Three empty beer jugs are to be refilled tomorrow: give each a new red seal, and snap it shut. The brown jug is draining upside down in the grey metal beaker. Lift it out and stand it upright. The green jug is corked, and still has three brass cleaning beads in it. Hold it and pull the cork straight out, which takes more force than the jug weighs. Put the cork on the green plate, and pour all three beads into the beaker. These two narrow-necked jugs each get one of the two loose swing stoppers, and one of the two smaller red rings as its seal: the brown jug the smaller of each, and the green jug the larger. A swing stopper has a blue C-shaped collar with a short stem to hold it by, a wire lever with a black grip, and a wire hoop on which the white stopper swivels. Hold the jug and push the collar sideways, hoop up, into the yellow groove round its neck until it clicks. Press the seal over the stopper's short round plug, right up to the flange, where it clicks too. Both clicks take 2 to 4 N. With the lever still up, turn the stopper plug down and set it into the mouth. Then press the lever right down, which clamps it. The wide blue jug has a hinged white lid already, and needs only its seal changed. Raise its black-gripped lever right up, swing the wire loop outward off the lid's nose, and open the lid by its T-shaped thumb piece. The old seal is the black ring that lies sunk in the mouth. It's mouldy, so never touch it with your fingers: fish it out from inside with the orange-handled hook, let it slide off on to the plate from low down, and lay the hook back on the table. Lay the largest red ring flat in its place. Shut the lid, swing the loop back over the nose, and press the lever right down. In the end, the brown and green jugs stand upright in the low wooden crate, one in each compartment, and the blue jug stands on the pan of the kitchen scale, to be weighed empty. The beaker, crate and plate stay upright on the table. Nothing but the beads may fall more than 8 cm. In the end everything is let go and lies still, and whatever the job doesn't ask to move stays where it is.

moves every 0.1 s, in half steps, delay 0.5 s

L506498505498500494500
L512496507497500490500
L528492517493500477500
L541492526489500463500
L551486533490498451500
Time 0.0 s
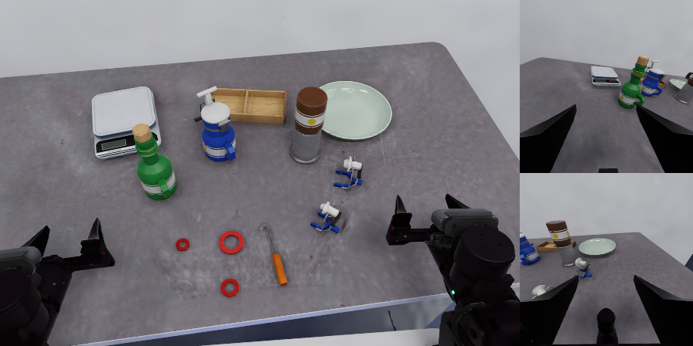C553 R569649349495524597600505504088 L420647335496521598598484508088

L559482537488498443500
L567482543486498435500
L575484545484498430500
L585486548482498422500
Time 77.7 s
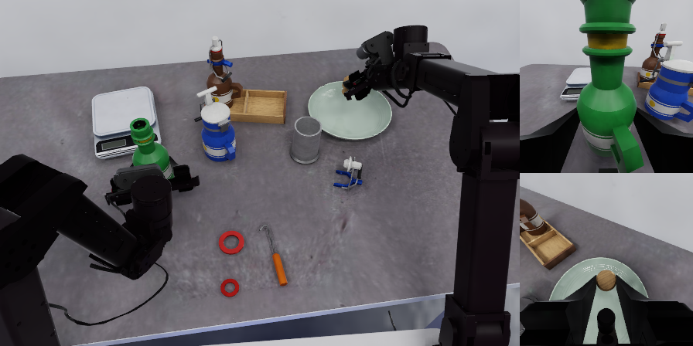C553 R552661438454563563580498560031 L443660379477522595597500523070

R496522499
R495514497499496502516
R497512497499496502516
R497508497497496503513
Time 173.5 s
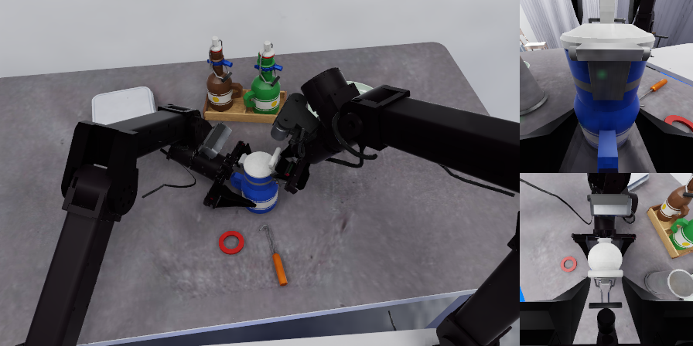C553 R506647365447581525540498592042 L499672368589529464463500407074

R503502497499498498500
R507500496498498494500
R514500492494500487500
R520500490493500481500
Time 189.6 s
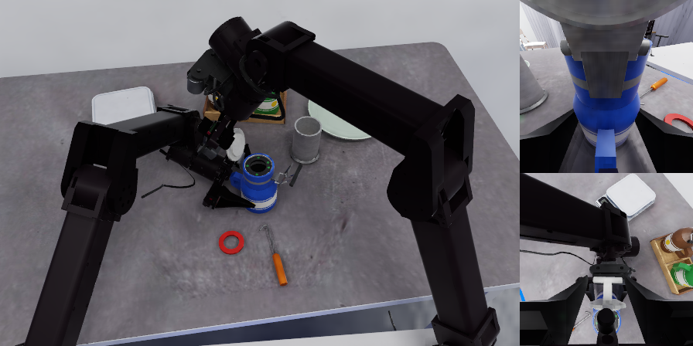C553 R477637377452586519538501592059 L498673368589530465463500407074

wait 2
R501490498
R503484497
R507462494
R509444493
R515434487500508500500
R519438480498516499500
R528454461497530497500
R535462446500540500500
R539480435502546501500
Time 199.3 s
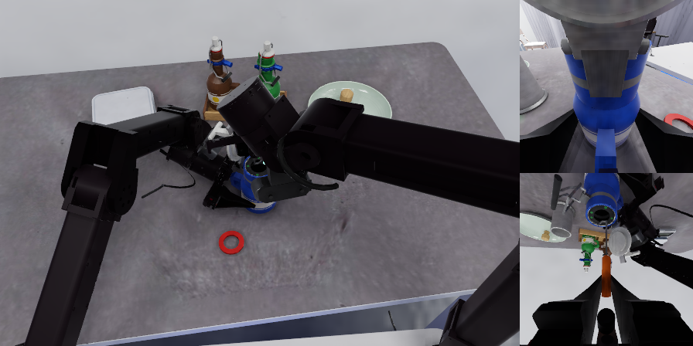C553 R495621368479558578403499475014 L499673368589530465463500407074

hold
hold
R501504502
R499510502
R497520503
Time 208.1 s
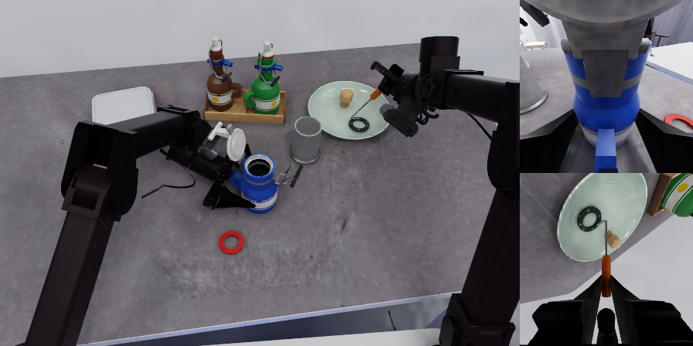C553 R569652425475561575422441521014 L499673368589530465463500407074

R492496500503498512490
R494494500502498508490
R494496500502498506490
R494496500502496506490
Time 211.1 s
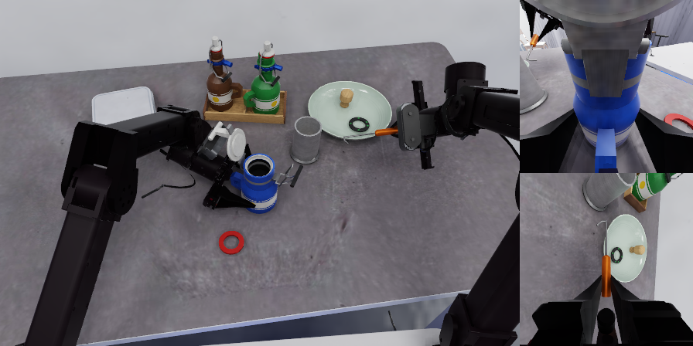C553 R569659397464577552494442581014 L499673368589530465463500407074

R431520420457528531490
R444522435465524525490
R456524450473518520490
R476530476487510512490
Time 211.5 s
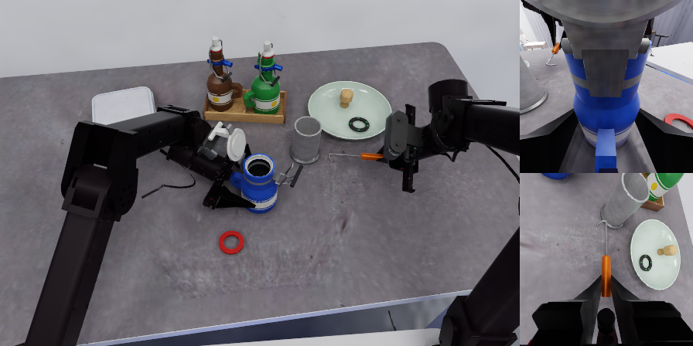C553 R557665380457583536520470593014 L499673368589530465463500407074

R487536491496504507490
R493534498
R494524500
R494514502
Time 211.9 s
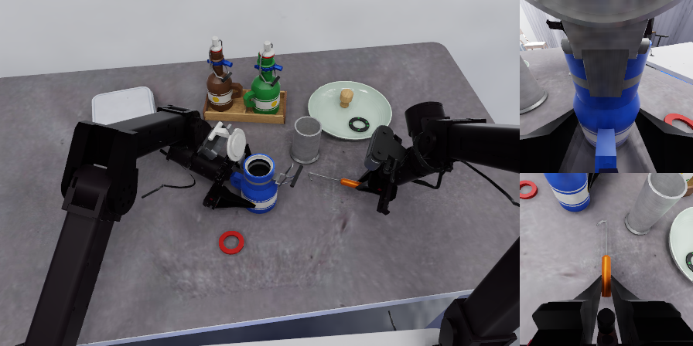C553 R547670367449583523538497593014 L499673368589530465463500407074

R496510499
R495504497501498502521
R497500497500498500521
R497500497500498500516
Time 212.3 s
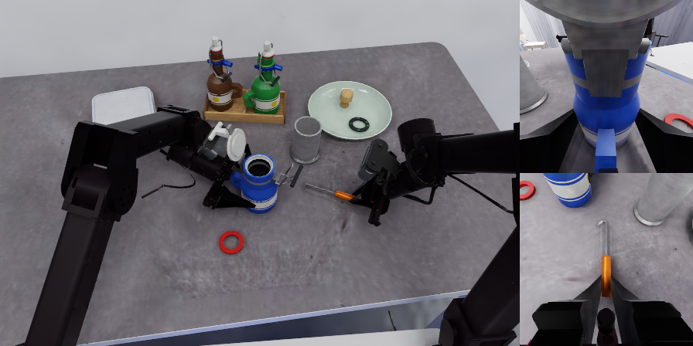C553 R546677366448582523540500592014 L499673368589530465463500407074

R498500494
R499500496
R499500496
R497498497
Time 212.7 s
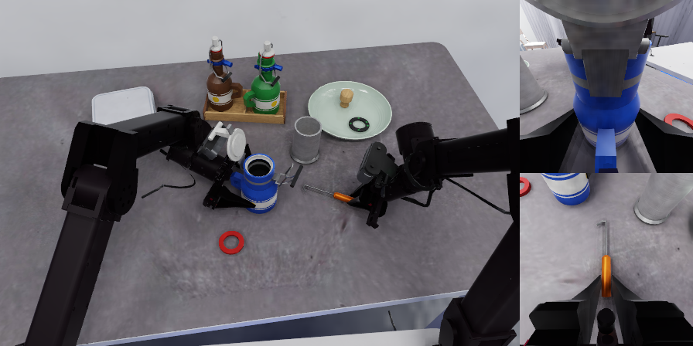C553 R546678367448582523540500592032 L499673368589530465463500407074

hold
hold
hold
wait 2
R504494499
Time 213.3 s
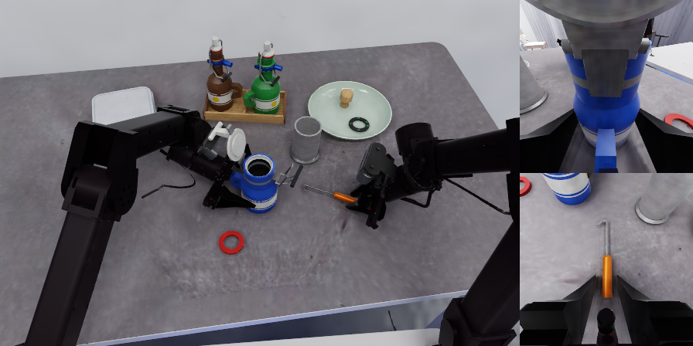C553 R546679366447582523540500592033 L499673368589530465463500407074

R507488496
R503466489500500500534
R497448482500502500534
R465428473499502498520
R440418465
R426410461497506497500
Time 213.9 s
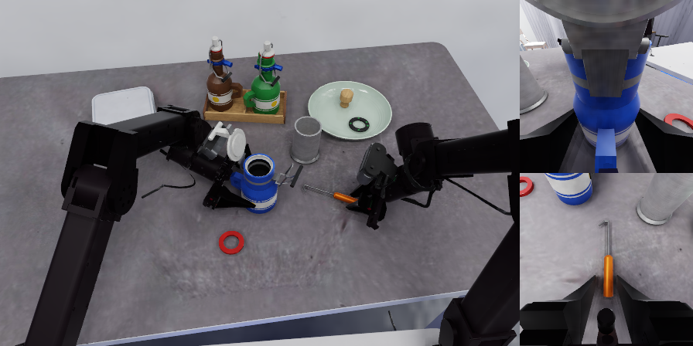C553 R546678366447582523539500592033 L499673368589530465463500407074

R428410460494510495500
R428410460494512495500
R428410460494512495500
R424416459496512495500
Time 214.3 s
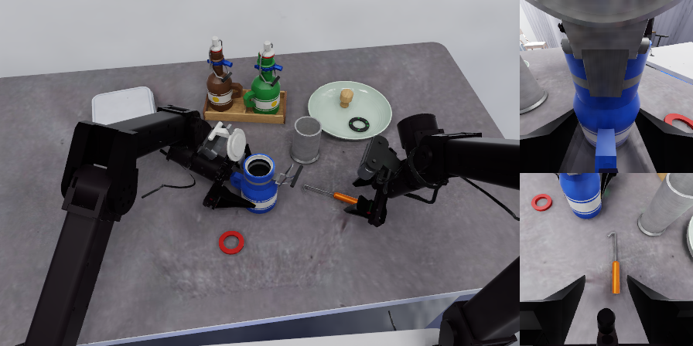C553 R539665360447582523537499593067 L499673368589530465463500407074

R418422459496512495500
R407440460496514495500
R400454462496516493500
R392474464496516493500
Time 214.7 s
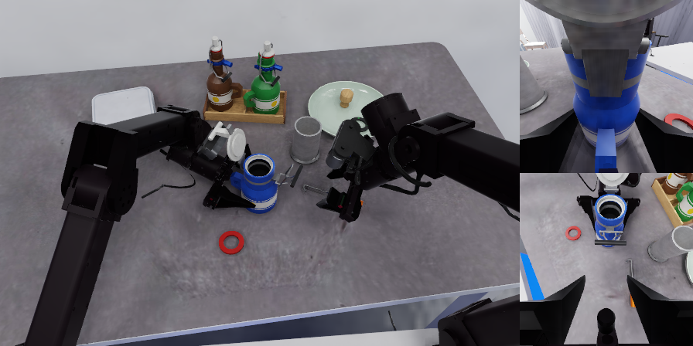C553 R526649353448583522538499592067 L499673368589530465463500407074

R387486468498516492500
R389516476498518492500
R395540482498518492500
R431578507500516494500
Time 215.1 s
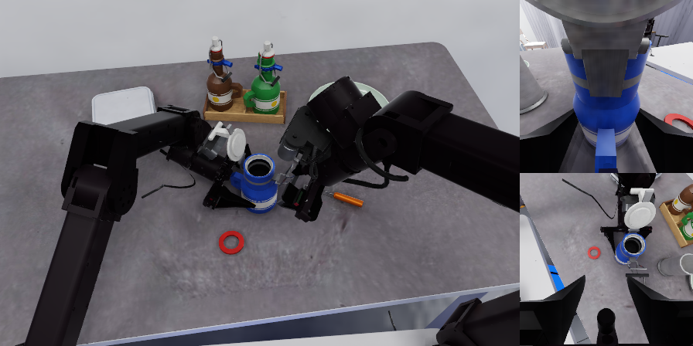C553 R504634342452585521541501591067 L499673368589530465463500407074

R464602525503514497500
R497616540504512499500
R511618547504508501500
R513598546505506503500
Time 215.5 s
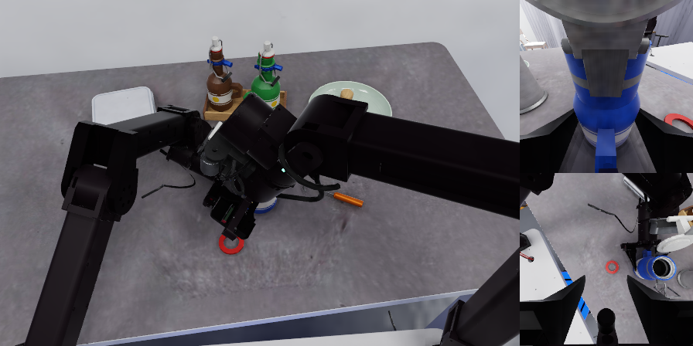C553 R483637334458589520545501589067 L499673368589530465463500407074

R507582538506502505500
R500554527506500505500
R498536523505502503500
R496514516505502503500
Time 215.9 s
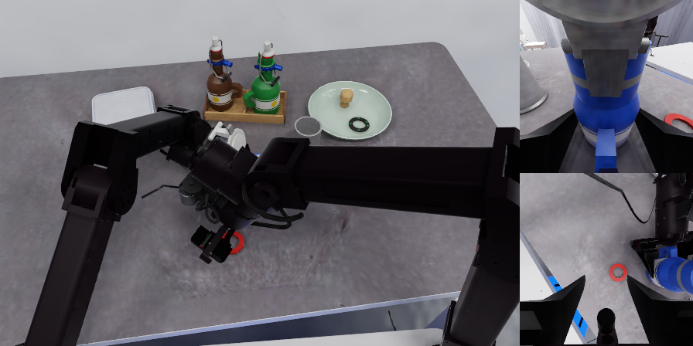C553 R482659338463590521551501586067 L499673368589530465463500407074

R497506511
R496502509
R498502509
R498502509
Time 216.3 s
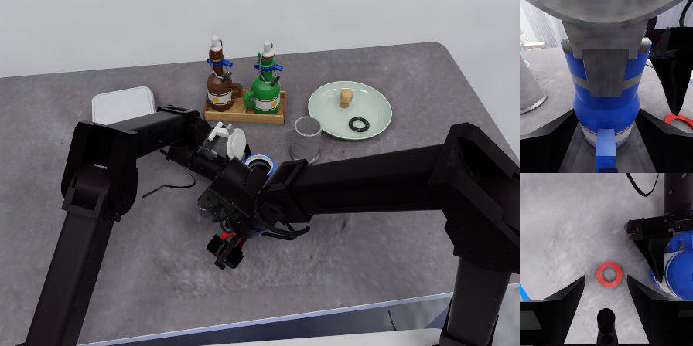C553 R484671342462590522551501586067 L499673368589530465463500407074

R498502509
R500502508
R500500506
R499500504
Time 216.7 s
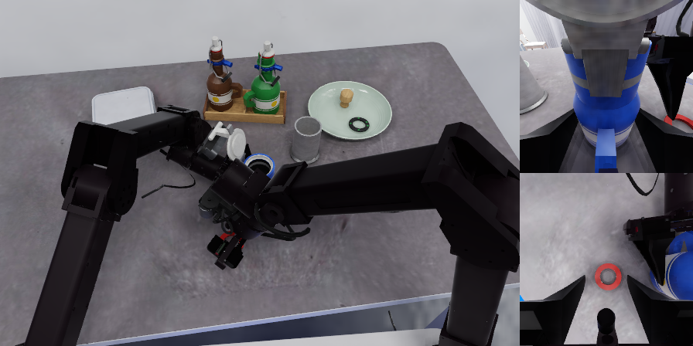C553 R484672342461590522551501586067 L499673368589530465463500407074

hold
hold
hold
hold
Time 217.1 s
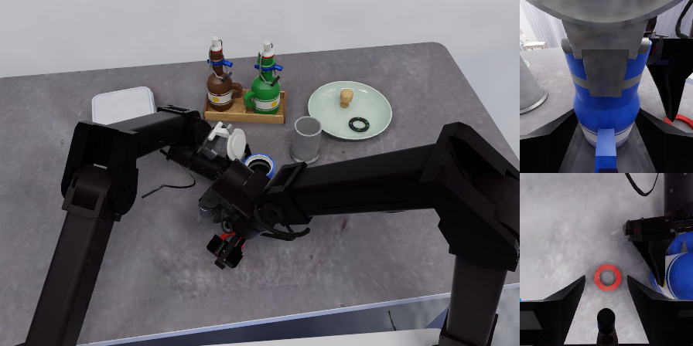C553 R483672343461589523551500586067 L499673368589530465463500407074

R500504500
R501510502
R501522502
R502530501
R502526499
R502516499
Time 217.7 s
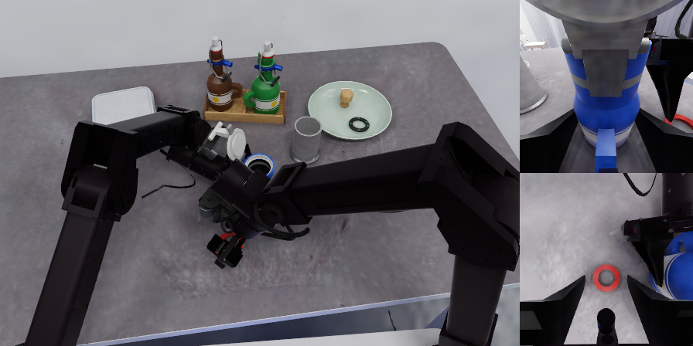C553 R483673343461589523552500586067 L499673368589530465463500407074

R502512499
R502512499
R504510499499500498494
R503506497499500498494
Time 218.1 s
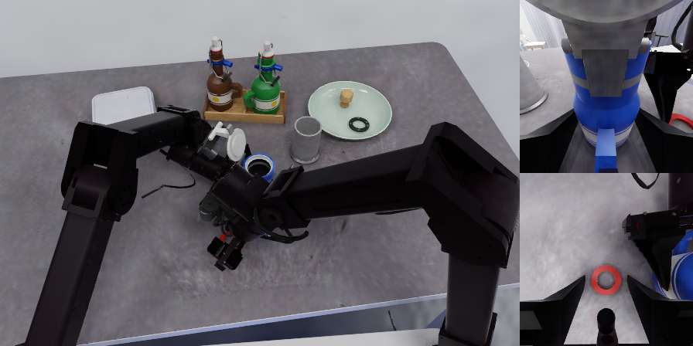C553 R483677343462589523552500586067 L499673368589530465463500407074

R503504497500500500488
R503502497500500500488
R503502497499500498488
R504502499499500498488
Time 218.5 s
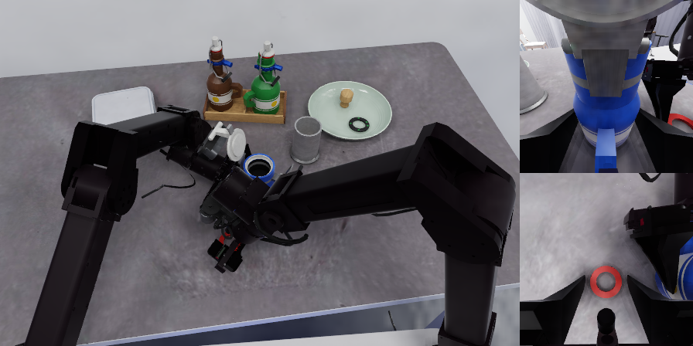C553 R483678344461589524552500586065 L499673368589530465463500407074

R504502499499500498488
R503502497499500498488
R504502499499500498494
R502502499499500498494
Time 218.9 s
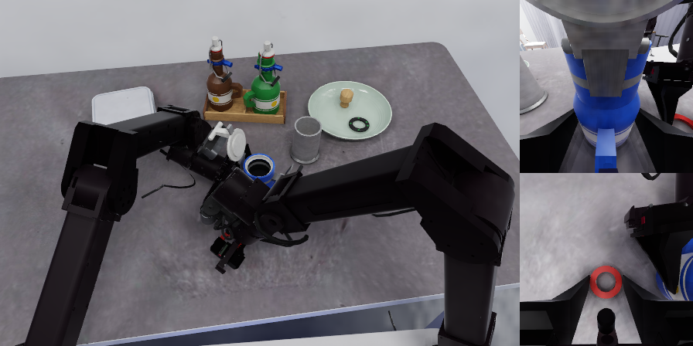C553 R483679343461589524552500586050 L499673368589530465463500407074

R502494499499500498494
R502486499500500500504
R502476499
R496466501
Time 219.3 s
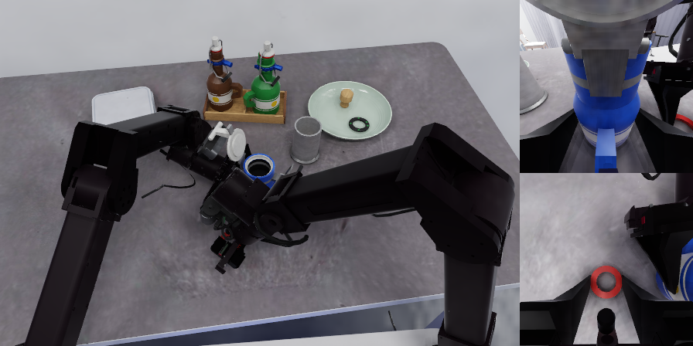C553 R483679343461589524552500586049 L499673368589530465463500407074

R492472502
R491484505
R492492502
R493492504
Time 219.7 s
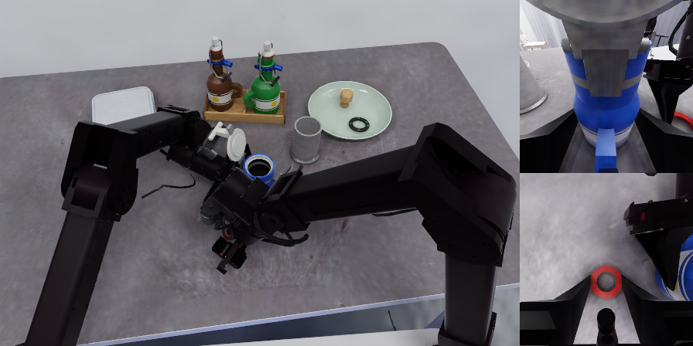C553 R484678343463590523552499586049 L499673368589530465463500407074

R491492505
R491492505
R492492502
R494494502
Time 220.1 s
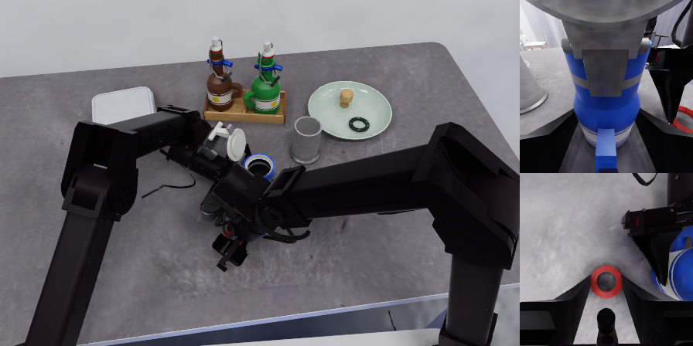C553 R485675343463590523552499586049 L499673368589530465463500407074

R496496501
R498496501
hold
hold
hold
